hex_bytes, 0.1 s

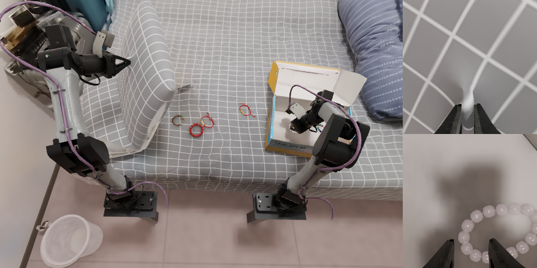R 455 863 489, -10 96 26, 83 -6 55, 26. L -248 524 543, 69 45 57, 71 -27 -65, 9. Camera 924, 1 89 46, 100 -2 0

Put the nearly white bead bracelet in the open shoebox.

8268057837F57FB7FBAA2800800800800800800FFF
